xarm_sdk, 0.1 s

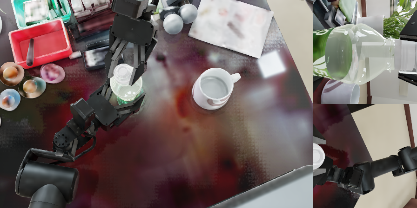R 377 41 222, -66 55 -51, 65 76 -1, 40. L 385 27 82, 40 -90 -17, -91 -40 0, 62. Camera 160 47 874, 20 -7 -98, -35 -94 0
right.set_servo_cartesian([376.8, 40.7, 222.0, -179.0, -59.4, 138.9])
right.set_gripper_position(318)
left.set_servo_cartesian([385.1, 27.3, 82.2, 179.7, -80.5, -65.8])
left.set_gripper_position(497)

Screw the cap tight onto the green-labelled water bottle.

right.set_servo_cartesian([378.0, 42.4, 219.9, -179.7, -59.9, 134.7])
right.set_gripper_position(235)
left.set_servo_cartesian([384.5, 27.9, 80.2, 179.0, -80.3, -65.1])
left.set_gripper_position(172)
